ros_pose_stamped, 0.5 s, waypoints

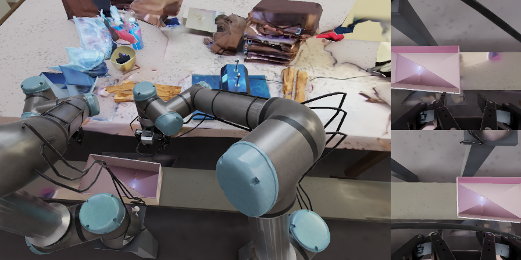R 309 216 300, -10 0 -99, -1 100 0, 62. L 303 572 299, -11 0 -99, -2 100 0, 62. Camera -155 22 1158, 55 3 -84, 8 -100 1
right_pose: {position: {x: 0.3090, y: 0.2158, z: 0.2997}, orientation: {x: 0.006, y: -0.999, z: 0.000, w: 0.052}}
right_gripper: {position: 0.0615}
left_pose: {position: {x: 0.3026, y: 0.5719, z: 0.2989}, orientation: {x: 0.009, y: -0.999, z: 0.000, w: 0.053}}
left_gripper: {position: 0.0616}

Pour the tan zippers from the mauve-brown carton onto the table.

right_pose: {position: {x: 0.3100, y: 0.2157, z: 0.3036}, orientation: {x: 0.006, y: -0.999, z: 0.001, w: 0.046}}
right_gripper: {position: 0.0614}
left_pose: {position: {x: 0.3030, y: 0.5734, z: 0.3026}, orientation: {x: 0.010, y: -0.999, z: 0.001, w: 0.045}}
left_gripper: {position: 0.0614}
